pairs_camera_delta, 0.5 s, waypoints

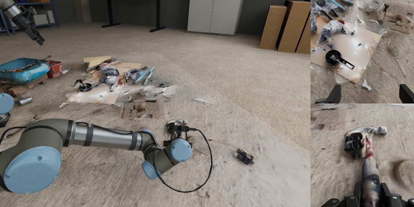R 113 202 972, 8 9 99, 99 6 -8, 35. L -665 -358 1116, 45 65 61, 38 48 -79, 87. Camera 688, 0 -86 -50

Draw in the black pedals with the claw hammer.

R: position x=-11 y=+9 z=-22 rotation rx=+0.1 ry=-3.4 rz=-2.2 grip=-35 | L: position x=+0 y=+0 z=+0 rotation rx=+0.0 ry=+0.0 rz=-0.1 grip=+1
